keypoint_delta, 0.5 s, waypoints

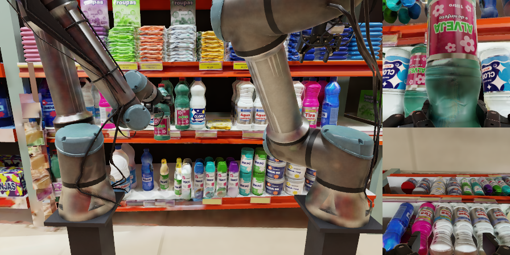R 476 -39 933, 4 88 48, -100 2 5, 87. L -136 137 1053, 18 36 92, -98 3 18, 65. Camera 279, 0 23 97, 100 0 0

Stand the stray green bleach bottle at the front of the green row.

R500500500505500500496500500 L493484493525492494449495513
